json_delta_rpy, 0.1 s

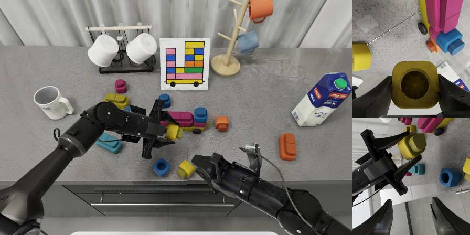R 195 -64 188, 57 72 -41, -17 -38 -91, 47. L 313 10 138, 19 -71 -68, 86 -22 47, 41. Camera -3 5 697, 55 -1 -84, 0 -100 1

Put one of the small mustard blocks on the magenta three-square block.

{"left": {"position": {"x": -7.5, "y": -0.2, "z": 0.0}, "rotation": {"roll": -2.1, "pitch": 2.8, "yaw": 1.9}, "grip": 0.00}}
